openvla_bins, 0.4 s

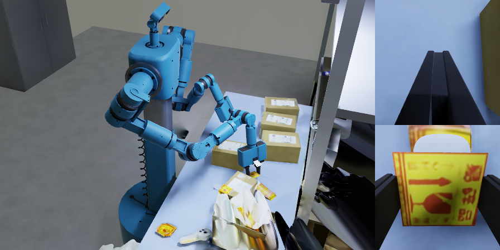R 327 240 1906, 12 90 42, -89 28 -35, 52. L 248 6 2110, 44 84 33, -32 49 -81, 0. Base. Camera 1330, 0 -83 -56

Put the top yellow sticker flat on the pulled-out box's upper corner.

127 119 122 127 128 128 174 128 128 128 128 128 128 0 128 128 128
